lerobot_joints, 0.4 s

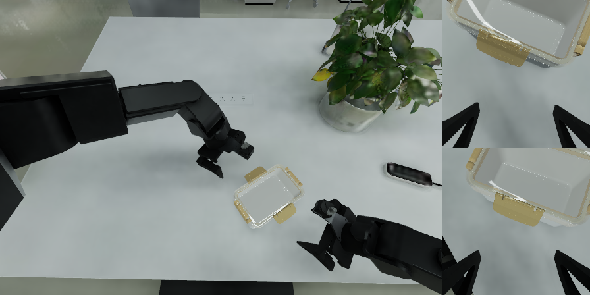R joints 1 64 63 -125 -32 -9 31, 285 -186 87, 30 48 -83, 82 -57 -3, 87. L joints 59 -20 -89 78 32 -60 -30, 452 5 88, -26 -36 -90, -81 59 -1, 86. Torso joints 40. Base. Camera 221 27 593, 49 0 -87, 1 -100 0
{"right_j1.pos": 0.7, "right_j2.pos": 64.0, "right_j3.pos": 63.1, "right_j4.pos": -124.6, "right_j5.pos": -32.1, "right_j6.pos": -9.2, "right_j7.pos": 30.8, "right_grip.pos": 87, "left_j1.pos": 58.7, "left_j2.pos": -20.1, "left_j3.pos": -89.3, "left_j4.pos": 77.7, "left_j5.pos": 32.3, "left_j6.pos": -60.5, "left_j7.pos": -29.7, "left_grip.pos": 86, "t1.pos": 39.7, "forward.pos": 0.0, "left.pos": 0.0, "turn_left.pos": 0.0}

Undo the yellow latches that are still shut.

{"right_j1.pos": -7.9, "right_j2.pos": 68.1, "right_j3.pos": 62.6, "right_j4.pos": -114.9, "right_j5.pos": -33.6, "right_j6.pos": 14.5, "right_j7.pos": 19.1, "right_grip.pos": 88, "left_j1.pos": 50.9, "left_j2.pos": -30.5, "left_j3.pos": -84.8, "left_j4.pos": 87.2, "left_j5.pos": 36.8, "left_j6.pos": -48.0, "left_j7.pos": -30.6, "left_grip.pos": 88, "t1.pos": 39.7, "forward.pos": 0.0, "left.pos": 0.0, "turn_left.pos": 0.0}
